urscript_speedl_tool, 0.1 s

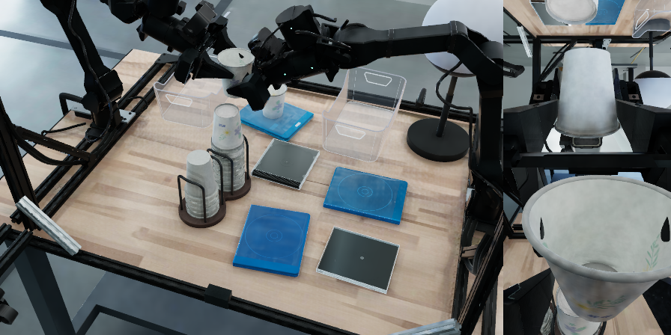R -28 637 985, -82 47 31, 35 0 93, 64. L -36 601 989, 88 35 -32, 35 0 94, 64. Camera 917, 0 66 75, 100 0 0

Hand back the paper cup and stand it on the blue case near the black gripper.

speedl(in_tool([0.005, 0.000, 0.001, 0.00, 0.00, 0.00]), a=5) # right
rq_move(68) # right
speedl(in_tool([0.000, 0.000, 0.000, 0.00, 0.00, 0.00]), a=5) # left
rq_move(58) # left
